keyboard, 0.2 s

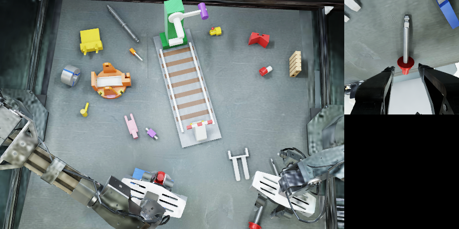R 241 887 -29, -18 92 -35, 90 1 -44, 33. L -23 853 56, 14 89 44, 94 2 -34, 15. Camera 948, 1 97 25, 100 -1 0

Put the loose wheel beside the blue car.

R> x1 L> d26 f10 s5 e3 x15
